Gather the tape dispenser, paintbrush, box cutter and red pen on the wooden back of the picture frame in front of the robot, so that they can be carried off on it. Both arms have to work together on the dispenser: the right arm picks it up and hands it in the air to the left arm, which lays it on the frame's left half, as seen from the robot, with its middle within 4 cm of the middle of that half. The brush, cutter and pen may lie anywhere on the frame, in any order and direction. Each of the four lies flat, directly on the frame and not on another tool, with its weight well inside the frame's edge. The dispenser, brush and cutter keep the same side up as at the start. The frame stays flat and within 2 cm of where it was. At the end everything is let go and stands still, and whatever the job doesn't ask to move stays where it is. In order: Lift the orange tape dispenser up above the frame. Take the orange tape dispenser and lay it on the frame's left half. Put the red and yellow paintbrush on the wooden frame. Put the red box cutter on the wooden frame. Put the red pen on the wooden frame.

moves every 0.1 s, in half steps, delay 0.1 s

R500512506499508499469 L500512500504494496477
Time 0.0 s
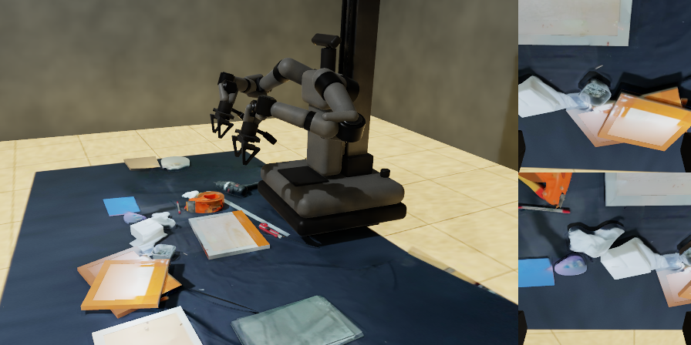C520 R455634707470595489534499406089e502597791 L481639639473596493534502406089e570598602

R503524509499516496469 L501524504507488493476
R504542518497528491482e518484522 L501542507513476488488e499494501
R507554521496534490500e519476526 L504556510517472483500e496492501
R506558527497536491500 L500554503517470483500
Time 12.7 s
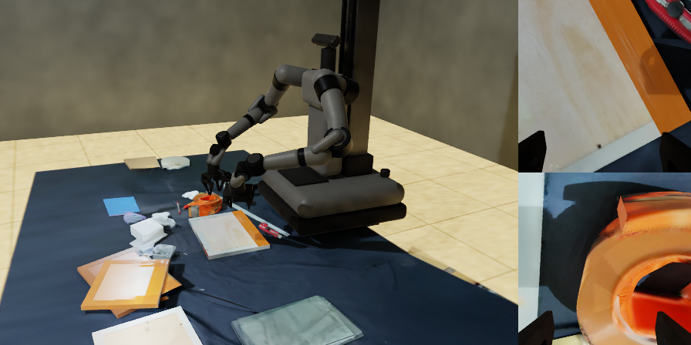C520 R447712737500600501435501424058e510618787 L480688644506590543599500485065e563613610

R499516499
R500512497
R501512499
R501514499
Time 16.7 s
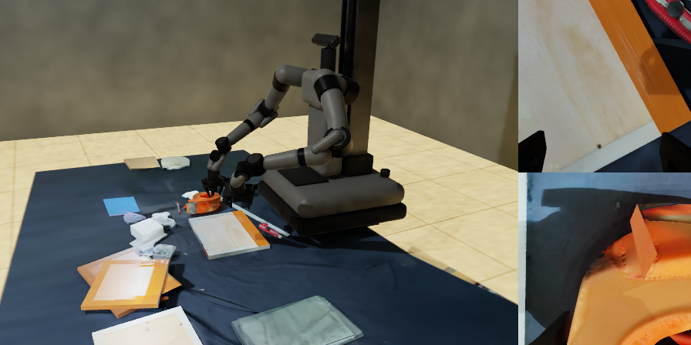C520 R447719737500600500435500424038e510622783 L480688644506590543599500485065e563613610

R497494500
R497494500
R496492498
R496494498
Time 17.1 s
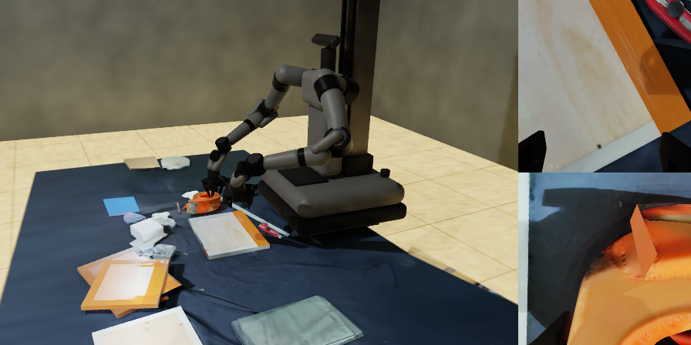C520 R447718737500600500435500424038e510622784 L480688644506590543599500485065e563613610

R496496498
hold
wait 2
R500472500
R500444497
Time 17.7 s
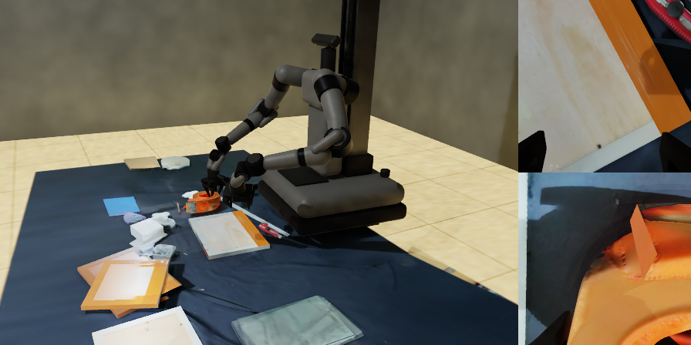C520 R447717737500600500435501424038e509621784 L480688644506590543599500485065e563613610

R505438479500488500490
R509446466501478501490
R524470447500468500490
R531490434500462500490
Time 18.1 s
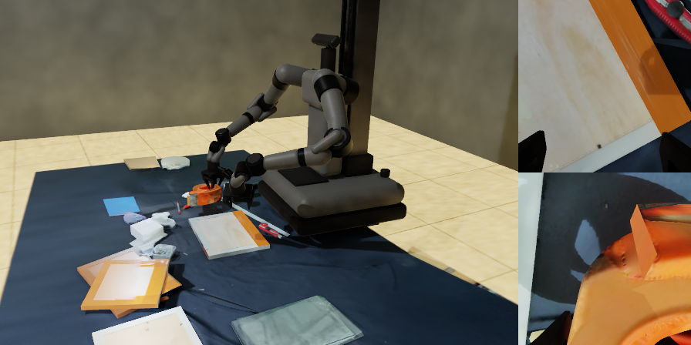C520 R449706732500600501442501419038e509616787 L480688644506590543599500485065e563613610

R518502458500476500490
R518498447497476500490
R520496440499468501490
R515496449499476501490
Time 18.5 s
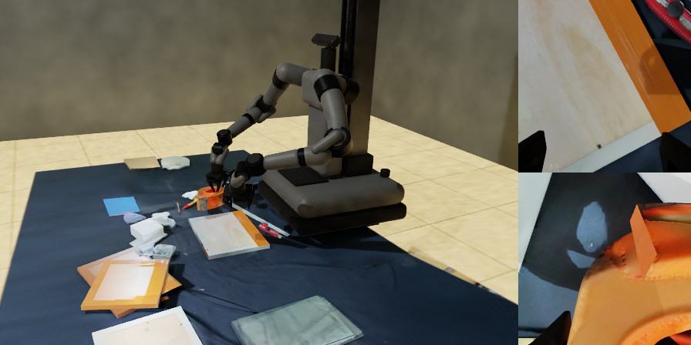C520 R453706722500600502460501409038e507617784 L480688644506590543599500485065e563613610

R521500447499476499490
R524500447500468500490
R515496449497476500490
R520498448499476499490
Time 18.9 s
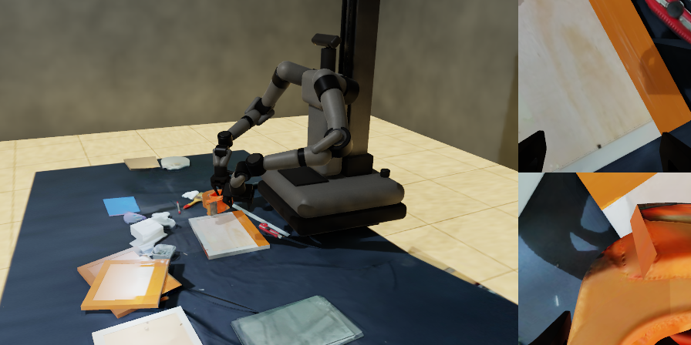C520 R457705713500600502476501403038e505619780 L480688644506590543599500485065e563613610

R521500444500468500490
R517498451499476501490
R521500447499476499490
R521500447500470500490
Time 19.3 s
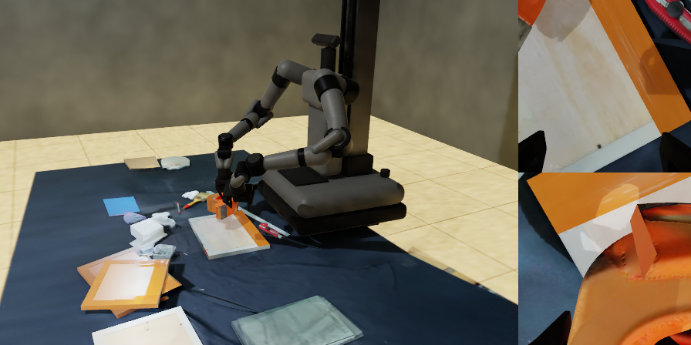C520 R462704702500600500496500400038e503621774 L480688644506590543599500485065e563613610

R517498451500476500490
R518498455499480499490
R514498459500480500490
R514502465500480500490
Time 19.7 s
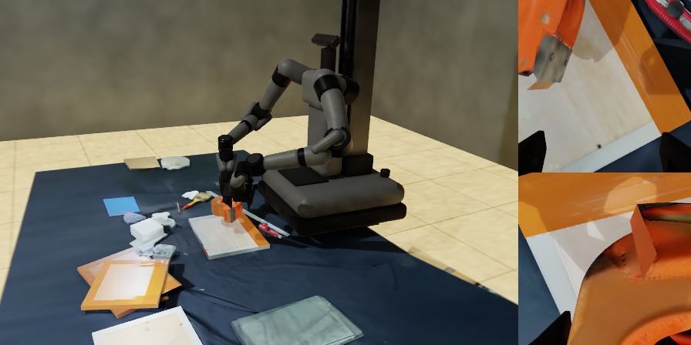C520 R465704693500600500512500401038e501622768 L480688644506590543599500485065e563613610

R515502469499484499490
R510502476499488499490
R507502482500490500490
R507502482500492500490
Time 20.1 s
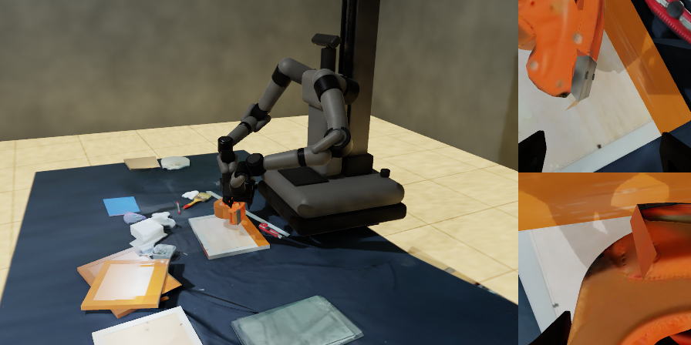C520 R467704688500600501522501402038e500623763 L480688644506590543599500485065e563613610

R510502482499492499490
R509502483499490499490
R509502483499490499490
R507502485499492499490
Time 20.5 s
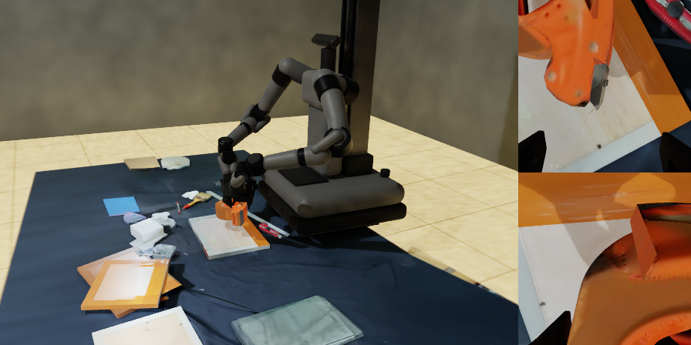C520 R468704686499600501527501404038e499623761 L480688644506590543599500485065e563613610

R506500489
R504502493
R503502497
R504504496
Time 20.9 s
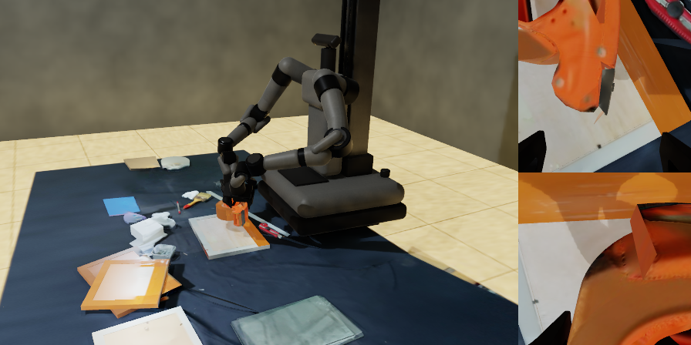C520 R469703685499600501529501404038e499623760 L480688644506590543599500485065e563613610

R504504496
R503504497
R503502497
R503500497
hold
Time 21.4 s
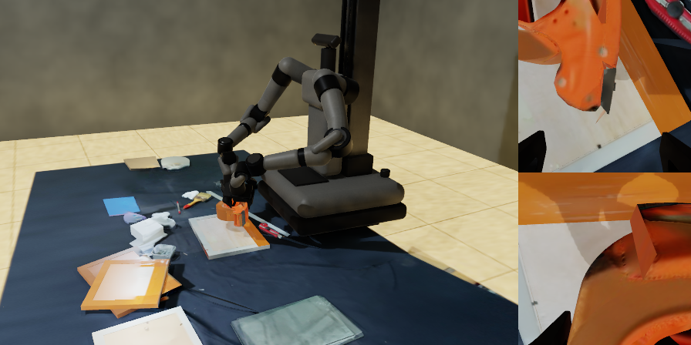C520 R469704685500600501530501405038e499623760 L480688644506590543599500485065e563613610

hold
L493512507504504499500
L485522517507510499500
L482532528510514499500
L481534532510514499500
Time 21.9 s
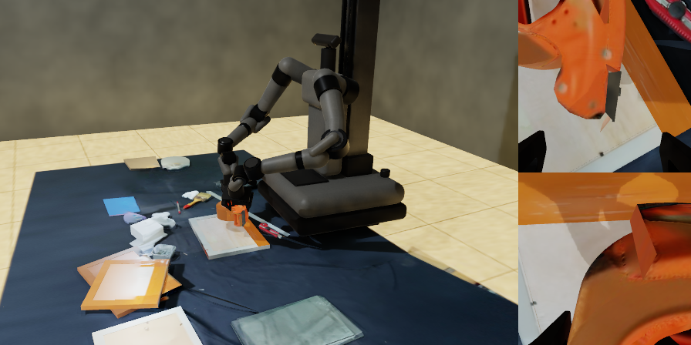C520 R469704684500600501530501405038e499623760 L479691646509589546598500482065e560616612

L491522520506508497500
L498518518
L501522516
L502526517e493504507
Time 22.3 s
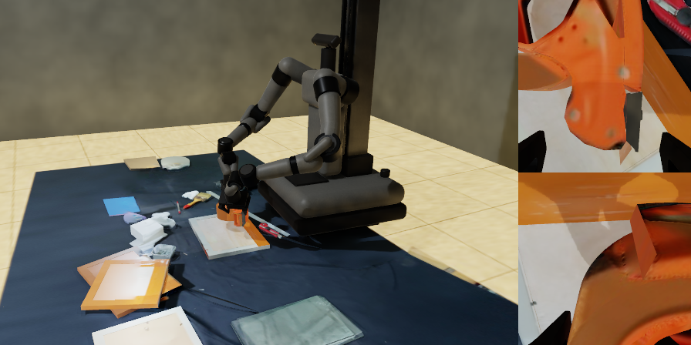C520 R469704684500600501530501405038e499623760 L477696649512587548597499477065e556620616

L505520514e494500503
L504514510
L497508508
L497510508
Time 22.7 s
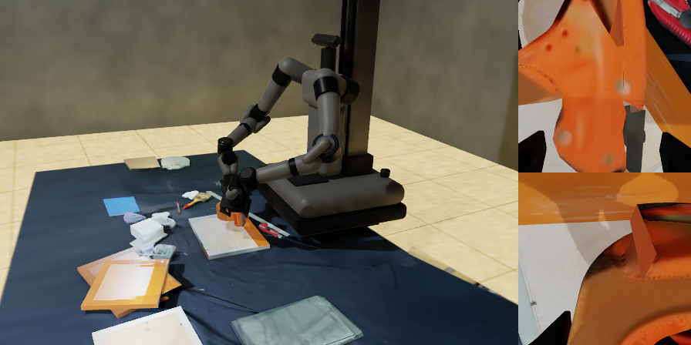C520 R469704684500600501530501405038e499623760 L478700651513587548597498477065e555621617

L501514510
L503514511
L504516513
L504512510
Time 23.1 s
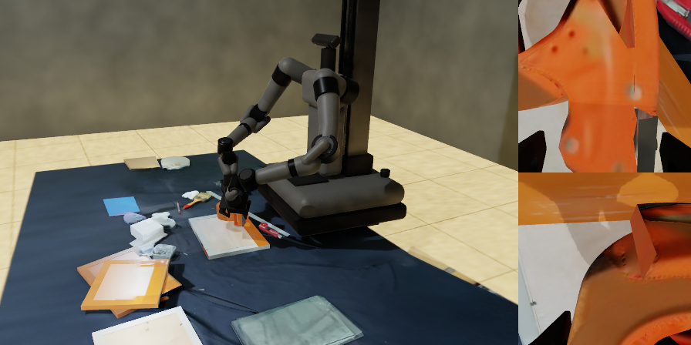C520 R469704684500600501530501405038e499623760 L477702652512587548597499477065e554621618

L504506507
L504502504
L504502504
L503502506
L503502506
L501502504
hold
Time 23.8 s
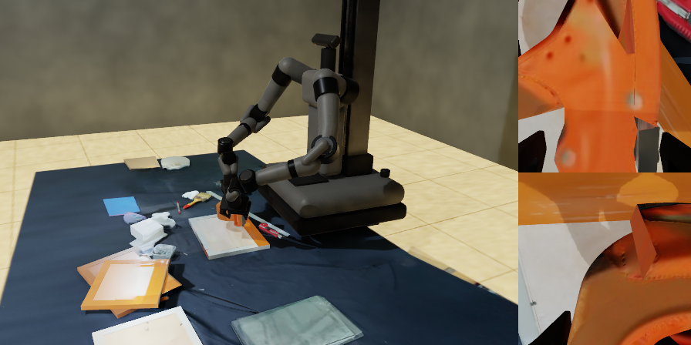C520 R469704684500600501530501405038e499623760 L478703653512587548597499477065e554622619

hold
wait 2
L500500500500500500460
L500500500500500500460
L500500500500500500460
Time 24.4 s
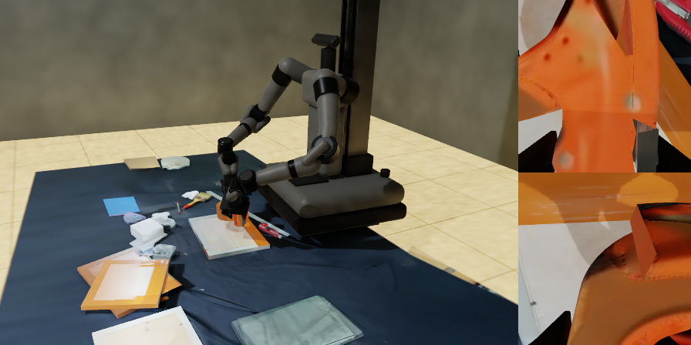C520 R469704684500600501530501405038e499623760 L478703653512587548597499477048e554622619

L500498500500500500460
L500498500500500500460
L499500499500500500460
hold
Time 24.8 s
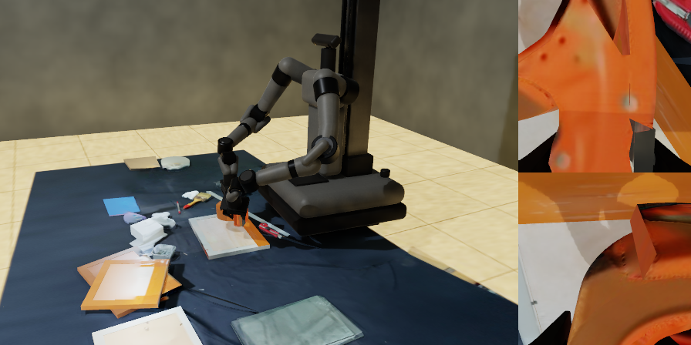C520 R469704685499600501530501405038e499623760 L478703653512587548597499477044e554622619

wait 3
R500500500500500500520
R500500500500500500520
R500500500500502500518
hold
hold
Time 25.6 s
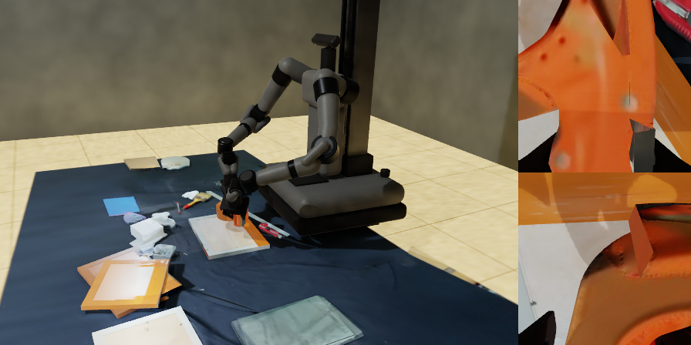C520 R469704684500600500530501405055e499623760 L478703653512587548597499477044e554622619

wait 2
R499486501
R499472501
R494450508
R487436521
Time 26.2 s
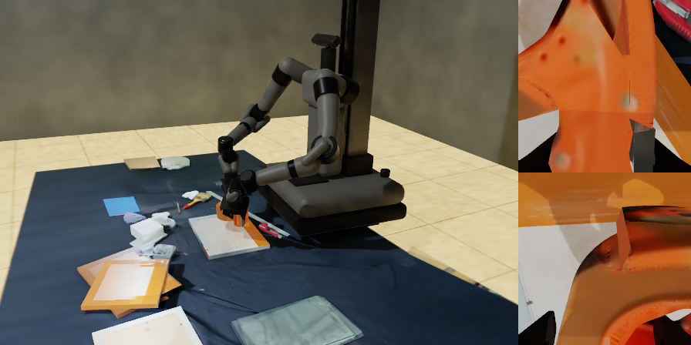C520 R470700683501600499530499404055e499622761 L478703653512587548597499477044e554622619

R479456531504518502500
R479484536503536500500
R482504545503542497500
R486514552502540496500
